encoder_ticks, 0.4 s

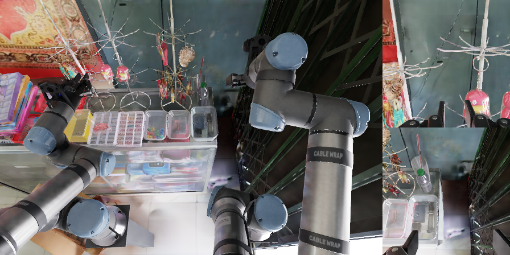R joints 75 -127 112 -104 -82 -14, 377 -232 429, 50 0 -87, 0 -100 0, 88. L joints 73 -112 148 -207 -79 -2, 466 357 390, 98 -10 -16, -10 -99 0, 28. Camera -119 -30 985, 51 -2 -86, -3 -100 0
2896,608,3318,864,1112,1893,88,2878,769,3737,-303,1149,2025,28

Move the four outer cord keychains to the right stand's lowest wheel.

2896,608,3318,864,1112,1893,88,2953,967,3703,-530,1160,2035,28
